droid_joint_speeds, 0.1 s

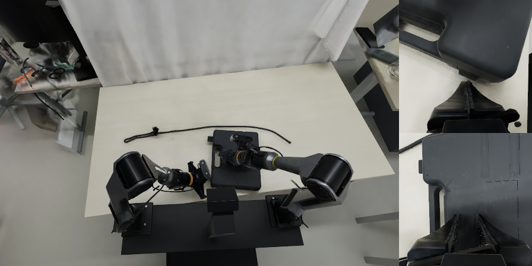R joints 41 89 -31 -27 16 82, 221 -121 75, 36 18 -91, -16 -96 -25, 25. L joints -59 109 -27 19 -23 -8, 144 -2 13, 18 -55 -82, -95 -32 0, 0. Camera -102 25 956, 45 -1 -89, -5 -100 -1

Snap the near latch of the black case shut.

[-0.03, 0.01, -0.03, 0.20, 0.03, -0.22, 0.74, -0.04, 0.01, -0.08, 0.02, 0.01, -0.04, 1.00]
